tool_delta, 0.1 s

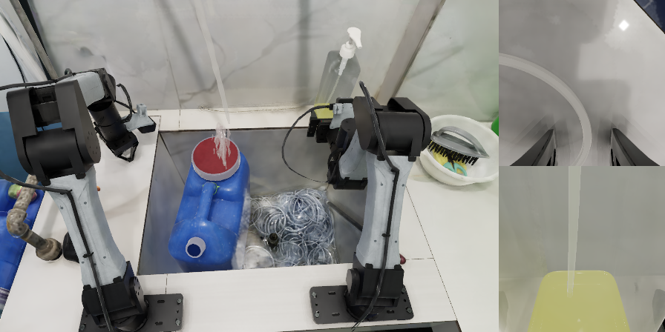R 229 680 634, -4 14 99, 100 0 4, 98. L -340 708 514, -1 100 -1, 68 0 -74, 38. Camera 721, 0 83 55, 100 0 0

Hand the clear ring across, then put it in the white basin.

R500500500500500500500 L499507506498501500462
